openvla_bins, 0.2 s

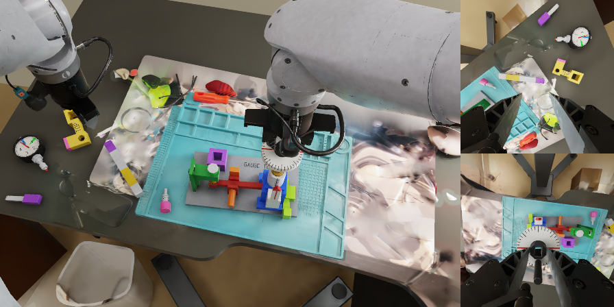R 95 -11 650, 1 47 88, -99 -9 5, 26. L -291 -75 748, 0 49 87, -68 -64 36, 46. Camera 790, 0 -48 -88

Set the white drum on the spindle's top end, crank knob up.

128 130 131 128 128 128 0 128 128 128 128 128 128 143
